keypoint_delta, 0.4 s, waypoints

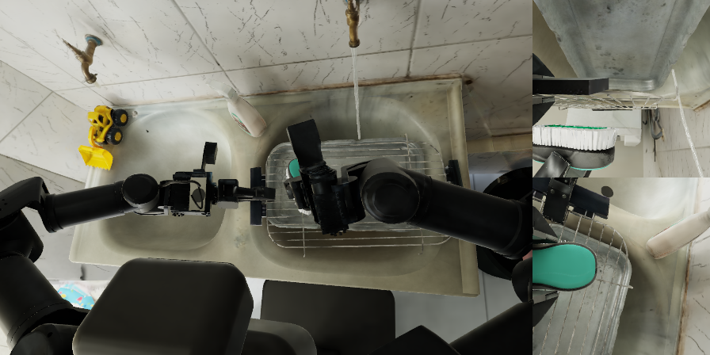R -123 677 203, -33 85 42, 93 22 28, 46. L -220 738 191, 93 38 0, 38 -93 0, 14. Camera 867, -28 91 29, 96 29 0

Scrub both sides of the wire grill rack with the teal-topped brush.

R497500498542509513458489488 L512500511495514495506488496
